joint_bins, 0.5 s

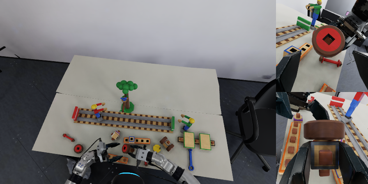R joints -39 -57 46 -28 37 7 18, 231 24 111, 27 93 -26, 95 -20 25, 31. L joints 0 52 -1 -21 -59 16 -48, 222 80 116, 35 -94 -2, -88 -33 35, 71. Camera 49 -21 1073, 49 3 -87, 9 -100 1

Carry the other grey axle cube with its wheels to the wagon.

187 107 102 126 168 90 113 0 46 141 88 118 143 174 148 175
